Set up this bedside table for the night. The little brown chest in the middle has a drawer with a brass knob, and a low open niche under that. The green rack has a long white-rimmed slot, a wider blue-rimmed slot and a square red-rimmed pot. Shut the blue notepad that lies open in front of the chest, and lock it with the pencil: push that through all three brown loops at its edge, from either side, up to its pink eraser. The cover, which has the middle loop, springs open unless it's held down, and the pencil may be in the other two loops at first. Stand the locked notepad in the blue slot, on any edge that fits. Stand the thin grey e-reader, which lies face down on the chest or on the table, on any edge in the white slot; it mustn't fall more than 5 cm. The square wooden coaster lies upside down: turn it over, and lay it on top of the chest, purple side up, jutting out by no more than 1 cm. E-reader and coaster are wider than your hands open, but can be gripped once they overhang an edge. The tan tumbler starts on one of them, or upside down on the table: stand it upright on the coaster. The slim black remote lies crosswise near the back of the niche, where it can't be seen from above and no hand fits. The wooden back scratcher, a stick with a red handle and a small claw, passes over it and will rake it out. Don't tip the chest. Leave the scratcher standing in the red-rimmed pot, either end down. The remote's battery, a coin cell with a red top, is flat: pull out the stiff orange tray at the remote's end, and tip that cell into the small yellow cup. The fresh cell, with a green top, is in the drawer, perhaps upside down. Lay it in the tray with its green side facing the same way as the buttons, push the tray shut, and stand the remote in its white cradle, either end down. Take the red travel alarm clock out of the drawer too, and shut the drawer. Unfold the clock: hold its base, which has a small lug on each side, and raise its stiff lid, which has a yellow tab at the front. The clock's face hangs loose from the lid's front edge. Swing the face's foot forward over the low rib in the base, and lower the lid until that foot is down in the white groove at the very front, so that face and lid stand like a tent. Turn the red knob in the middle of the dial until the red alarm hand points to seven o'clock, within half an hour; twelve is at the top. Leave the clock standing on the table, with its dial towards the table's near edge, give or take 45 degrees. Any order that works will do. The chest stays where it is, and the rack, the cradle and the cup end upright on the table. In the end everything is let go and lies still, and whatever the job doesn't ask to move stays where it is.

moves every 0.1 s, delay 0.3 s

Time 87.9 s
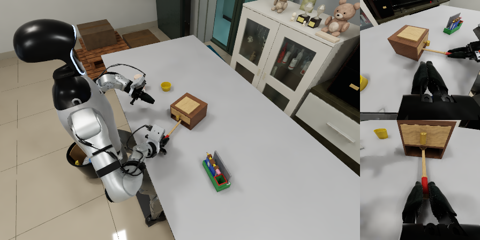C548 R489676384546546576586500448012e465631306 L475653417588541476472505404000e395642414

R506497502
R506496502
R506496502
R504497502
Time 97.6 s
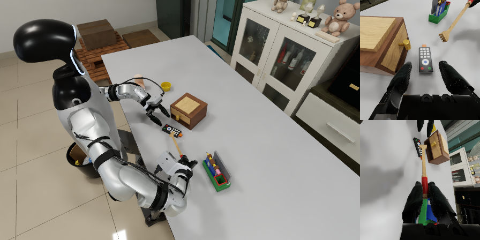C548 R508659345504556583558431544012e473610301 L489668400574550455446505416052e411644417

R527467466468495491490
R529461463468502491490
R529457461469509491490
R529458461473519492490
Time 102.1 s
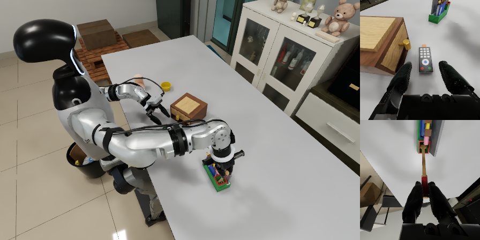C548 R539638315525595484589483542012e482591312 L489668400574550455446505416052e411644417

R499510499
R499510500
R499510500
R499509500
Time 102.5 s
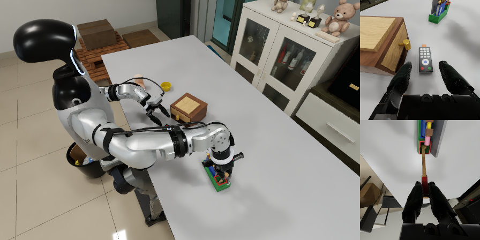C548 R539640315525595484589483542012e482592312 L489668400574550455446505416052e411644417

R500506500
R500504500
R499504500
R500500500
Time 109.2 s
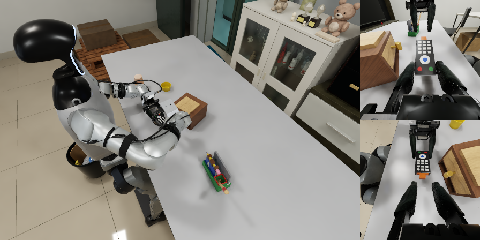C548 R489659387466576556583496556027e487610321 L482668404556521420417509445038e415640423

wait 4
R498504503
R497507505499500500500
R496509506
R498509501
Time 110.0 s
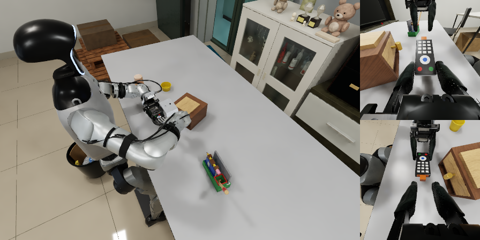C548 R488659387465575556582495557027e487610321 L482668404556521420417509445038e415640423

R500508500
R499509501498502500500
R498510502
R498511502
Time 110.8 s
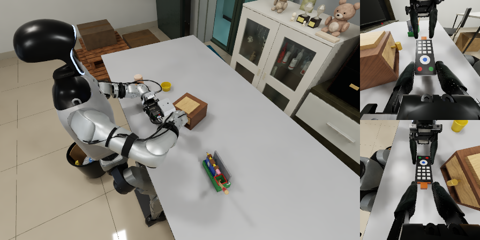C548 R485662391465574557583497556027e487612324 L482668404556521420417509445038e415640423

R501505498
R501504498
R501503498
R500502498
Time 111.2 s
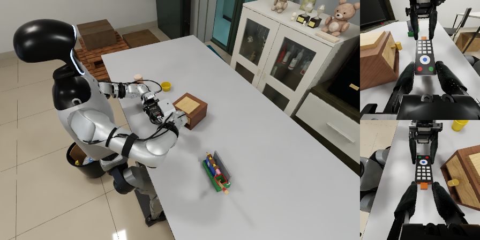C548 R485663391465575557583497556027e487613324 L482668404556521420417509445038e415640423

R500502498
hold
hold
hold
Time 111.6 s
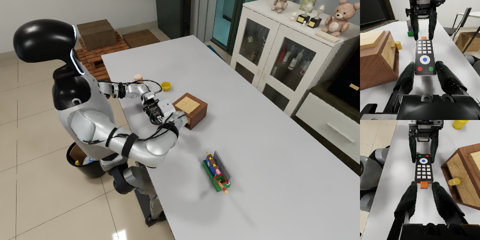C548 R486663391465575556583497556027e487613324 L481668404556522420417509445038e415640423

hold
R500499501500500500472
R500499501500500500472
R500499501500500500486
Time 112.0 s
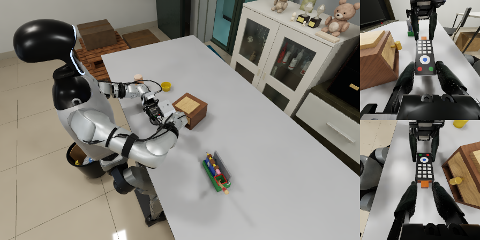C548 R485664390465576556583497556027e487613324 L481668404556522420417508445038e415640423

R500499501500500500487
R500499501500500500487
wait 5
R503499496
R505497491
R507496488
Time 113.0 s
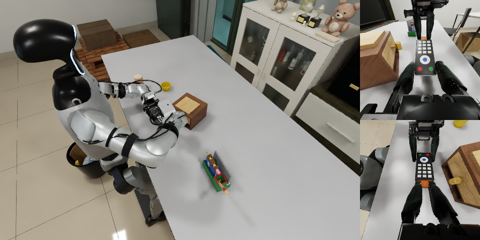C548 R486664390465576555583497556014e487613324 L482668404556521420417508445038e415640423

R507496488
R506497490
R504498493
R504498493
R505498492
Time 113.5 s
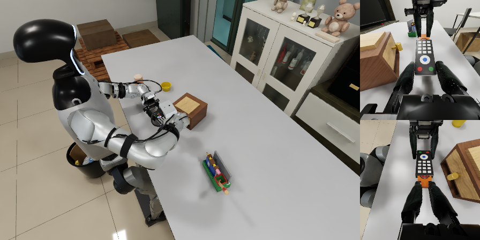C548 R488662388466576556583496556014e487612322 L482667404556521420417509445038e415640423

R506498490
R505498491
R504499494
R502500496
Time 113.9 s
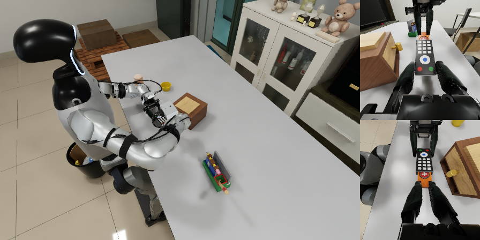C548 R489662386466576556583496556014e487611321 L482667404556521420417509445038e415640423

R502500497
R502500497
R502500497
R501500498
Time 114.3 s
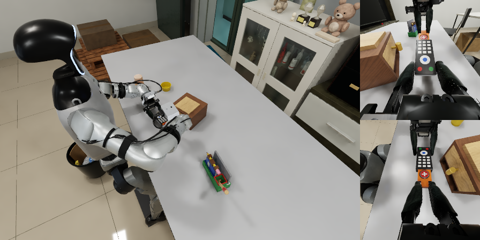C548 R489661385466576556583497556014e486611320 L482667404556521420417509445038e415640423

hold
hold
R501500499499500500514
R501500499499500500513
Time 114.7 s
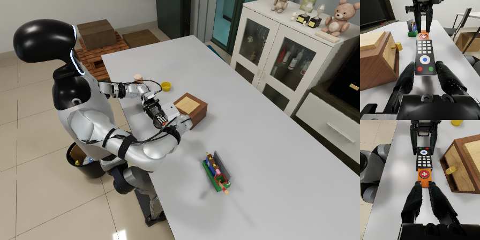C548 R490661384465576556583497556014e486611320 L482667404556521420417509445038e415640423

R501500500500500500510
hold
hold
hold
hold
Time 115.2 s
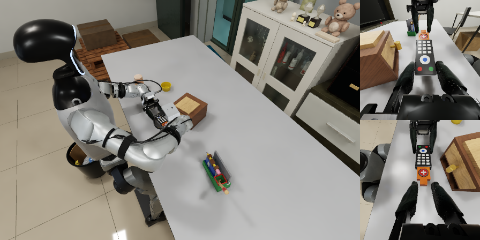C548 R490662384466576555583497555025e486610319 L481668404555522420417509445038e415640423

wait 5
R504492493
R508483486500501500500
R509486493507511500500 L497490511508496491490
R504494505514520501500 L494481523516491482490
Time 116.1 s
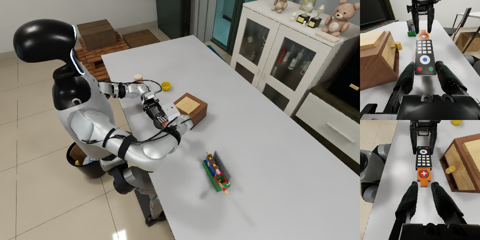C548 R490661384465576555583497556025e486610319 L482668404556522420417509445038e415640423

R501502514519526502500 L493472534525489478490
R502502517520528501500 L495467537529488479490
R503502518521528501500 L495466543532486485490
R504501517521528501500 L495465548533485489490
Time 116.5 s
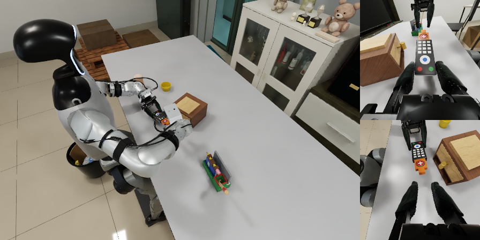C548 R493659383475571566590493542025e484610314 L480665409563524426423523441038e409639424

R504502516521528501500 L497468555534484494490
R503502516520528500500 L497471559534483497490
R503502515520529500500 L497477563534482502490
R503502514519528500500 L496481565533482506490
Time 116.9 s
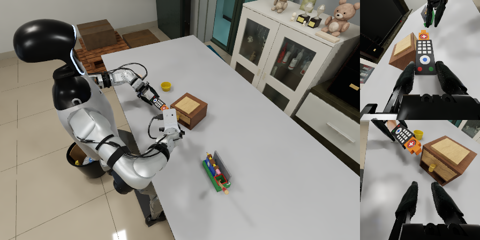C548 R494661389500553585599488507025e479617310 L477655425578537449438555445038e398633428

R503503513519528500500 L496486566531481511490
R504505511519528500500e470543517 L496490566530481514490
R501505505512518499500e477529512 L495495566527479518490
R501502500505508498500 L492501565525478521490
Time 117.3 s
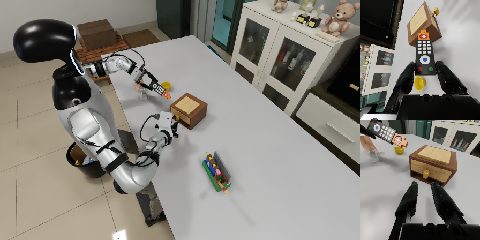C548 R496662396531532590595493470025e473628311 L475648445582554481443571458038e394626433

R500500497 L489507566521475523490
R496501500 L487510565519473523490
R495501500 L488507545513480516490
R495501500 L489505526507488509490
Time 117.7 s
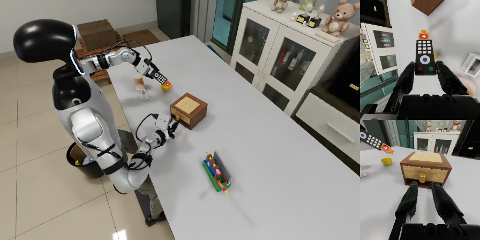C548 R498663399549520585587498450025e467637315 L474646465569571516436570467038e399620438

R494501500 L492500513504495503490
R495501500 L497495510503497500490
R496502500 L499493508503498499490
R498501500 L499493508503498499490
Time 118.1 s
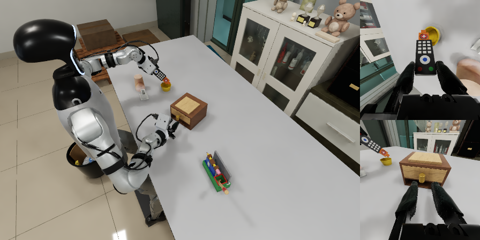C548 R498663399550520585586497450025e467637315 L471650476552578534430562464038e406618440

L499493506503498499490
L499494505
L500496503
L500498501
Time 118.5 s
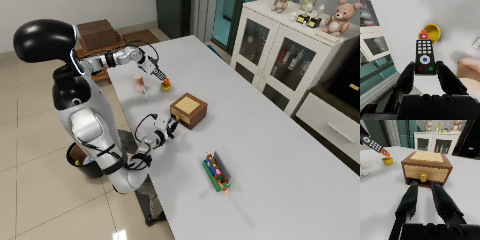C548 R497663399549520585587498451025e466637314 L471649478550578536430562464038e406618440

hold
hold
hold
hold
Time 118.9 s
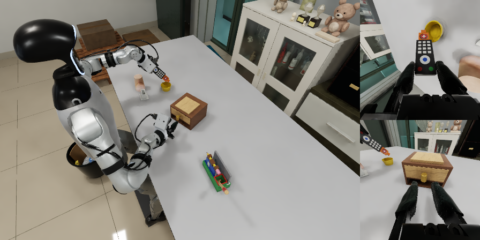C548 R497663399549520585587498451025e466637314 L470648479550577538431563464038e406618440

L500504499505506500490
L500508499510511499490
L501506499516517498490
L503500499519520497490
L504497499520521497490
L505496498520522497490
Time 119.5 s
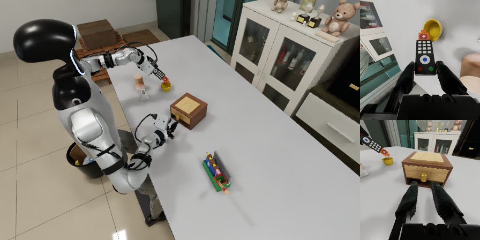C548 R497663399549520585587498451025e466637314 L470650479554574540429565474038e403618439

L505497498520522497490
L503499498521521497490
L501501499520520498490
L500501500521520498490
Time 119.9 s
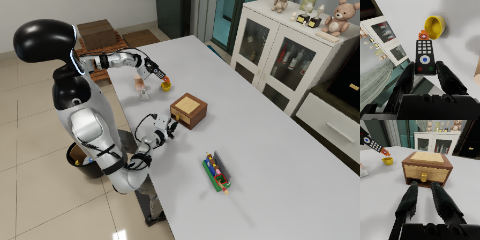C548 R497663399549520585587498451025e466637314 L472648478567562541429570508038e398616439

L500501500520521498490
L499503500520520498490
L498503500520520499490
L498503501521520499490
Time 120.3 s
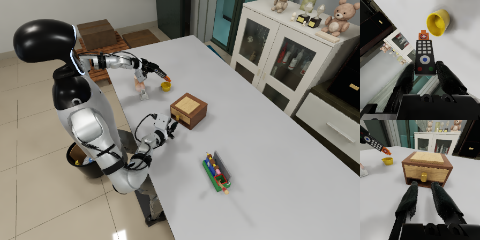C548 R497663399549520585587498451025e466637314 L473647477579549537439567543038e395615438

L497505501514513500490
L497504502506505501490
L498504501
L498503502
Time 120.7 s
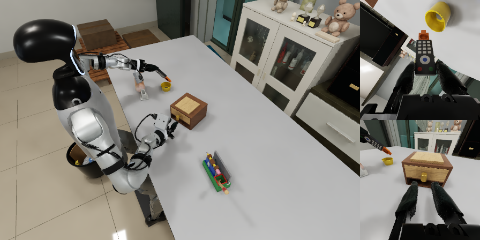C548 R497663399549520585587498451025e466637314 L474646476588539526455554571038e395615438

L498503502
L498503502
L498502502
L498501502
hold
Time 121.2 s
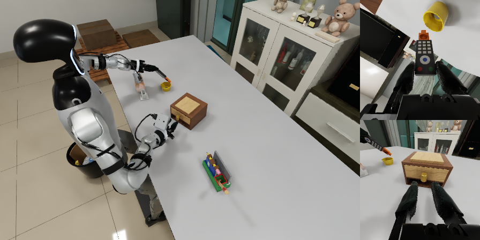C548 R497663399549520585587498451025e466637314 L474647475589539525457552574038e396615438

hold
hold
hold
L500497501492492501490
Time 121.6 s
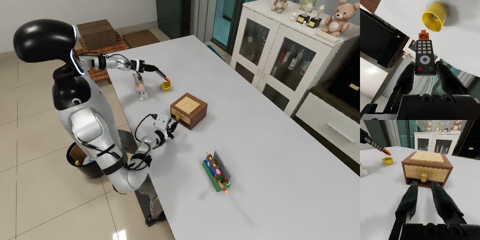C548 R497663399549520585587498451025e466637314 L473647476589539525456552573038e395615438

L500494501484484502490
L501490498478479502490
L502488497477478501490
L502488497477478501490
L502487498477478501490
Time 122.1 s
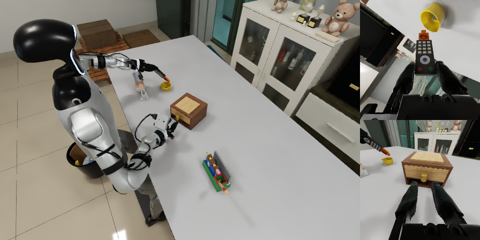C548 R497663399549520585587498451025e466637314 L472647477584544532446558561038e395614438

L503490498485486500490
L502494497493494499490
L502497498
L503496498
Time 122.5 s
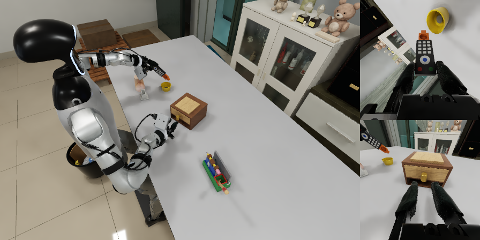C548 R497663399549520585587498451025e466637314 L472644478573556540432568528038e395613439

L503497498
L503497498
L502497498
L502497499
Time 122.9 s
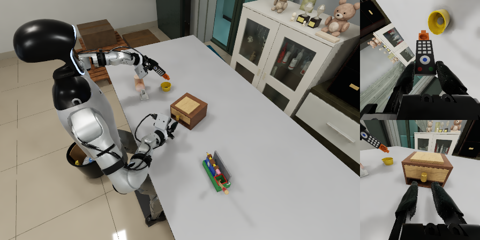C548 R497663399549520585587498451025e466637314 L472644478571558541431569523038e396614439

hold
hold
hold
hold
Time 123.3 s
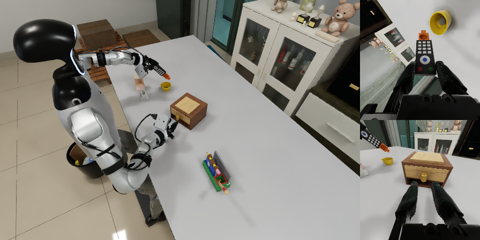C548 R497663399549520585587498451025e466637314 L472643478572557540432570523038e396614439

R504503506
R507504511
R509506513
R508505510
R506504508
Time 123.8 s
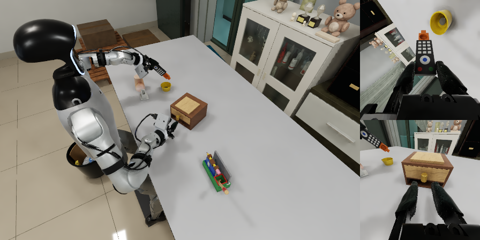C548 R498663400549520585587498451025e466638315 L473643478572557540432570523038e396614439

R506503507
R505502508
R506502508
R506501508
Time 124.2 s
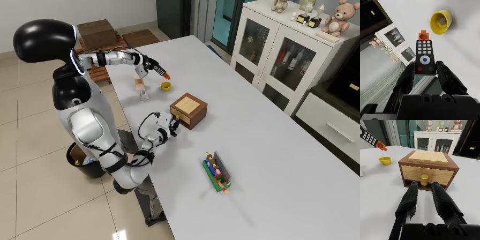C548 R500665403549520585587497451025e467639319 L472643478572557540432570523038e396614439

R505500506
R503499504
R502498503
R502497503
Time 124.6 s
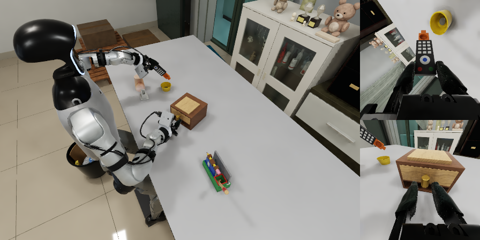C548 R501666405549521585587497451025e468640321 L472643478572557540432570523038e396614439

R502497503
R501496502
R501497501
R501498501
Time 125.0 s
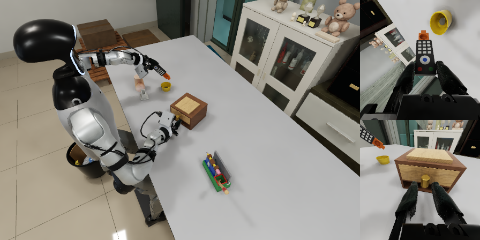C548 R501667406549521585587497451025e468640322 L472643478572557540432570523038e396614439

R501498501
hold
hold
hold
R500500500500500500474
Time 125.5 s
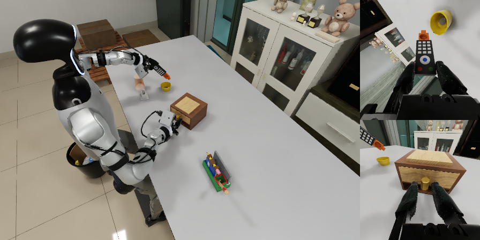C548 R502666406549520585587497451025e468640322 L472643478572557540432570523038e396614439

R499500500500500501474
R500500500500500500486
R500500500500500500486
R500500500499500500486
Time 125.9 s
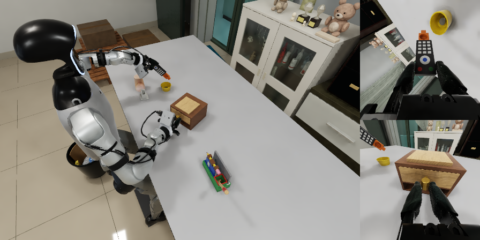C548 R502666406549520585587497451015e468640322 L472643478572557540432570523038e396614439

hold
hold
hold
hold
R492500491
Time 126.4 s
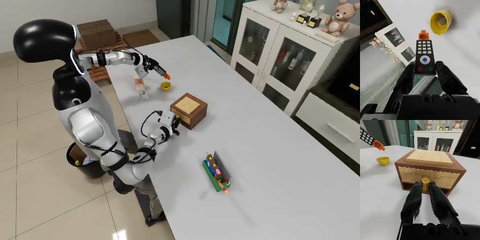C548 R502666406549521585587497450015e468640322 L473643478572557540432570523038e396614439

R484500482
R478500476
R477500475
R478500477
R480500480
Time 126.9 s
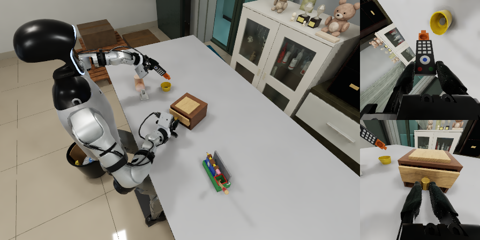C548 R499666402548521585587498451015e467639319 L473643478572557540432570523038e396614439

R483500484
R489500490
R490500492
R491500492
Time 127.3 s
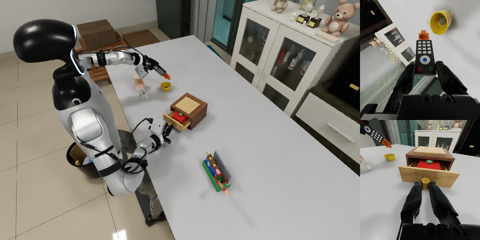C548 R492666395549521585587498451015e463637311 L473643478572557540432570523038e396614439

R490500491
R491500492
R491500493
R491500493
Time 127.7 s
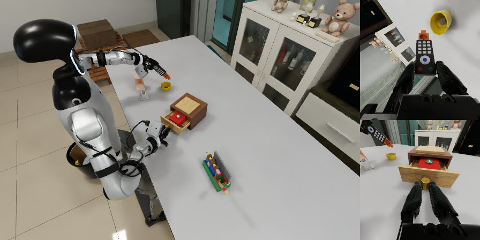C548 R490666392549522585587498450015e462636309 L473643478572557540432570523038e396614439

R491500493
R493500495
R495500497
R496500498
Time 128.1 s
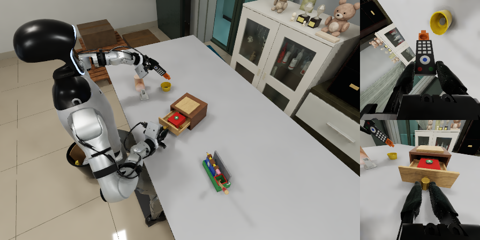C548 R488666389549521585587498450015e460635307 L473643478572557540432570523038e396614439

R496500498
R497500499
R498500500
hold
